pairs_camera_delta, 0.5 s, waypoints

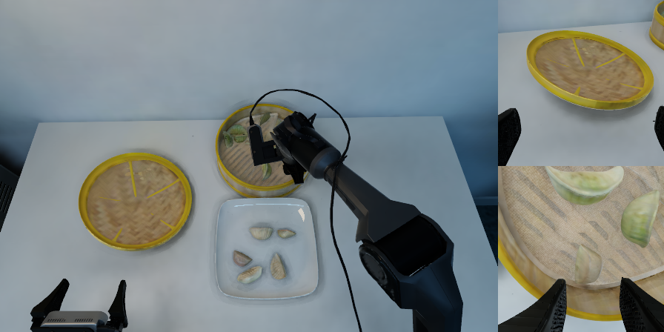R 107 -16 776, 14 19 97, -14 -97 21, 39. L -289 225 589, -1 -66 76, 100 4 4, 99. Camera 773, 0 -46 -89

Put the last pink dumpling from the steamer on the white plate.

R: position x=+1 y=-8 z=-3 rotation rx=+1.4 ry=+0.0 rz=+0.0 grip=+1 | L: position x=+0 y=+0 z=+0 rotation rx=+0.0 ry=+0.1 rz=+0.0
